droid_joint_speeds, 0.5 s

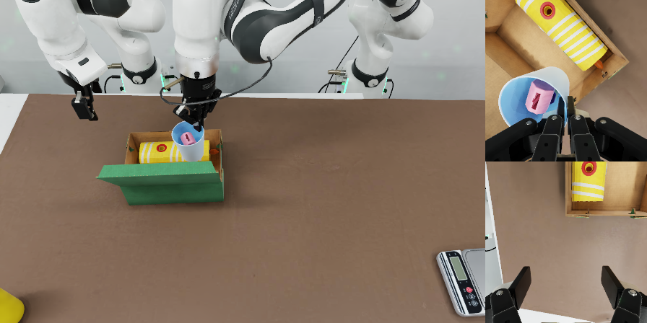R joints -14 -22 13 -129 3 101 -95, 405 -400 227, -15 -4 -99, 99 6 -16, 81. L joints -29 28 -35 -76 18 106 71, 458 -144 217, 7 -7 -99, -74 66 -10, 6. Camera 1064 -33 896, -59 -1 -81, -1 100 0

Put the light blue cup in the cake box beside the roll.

[-0.04, -0.01, 0.03, -0.01, 0.01, 0.01, -0.02, 0.08, 0.01, 0.00, 0.00, -0.06, 0.01, 0.05, -0.01, 1.00]
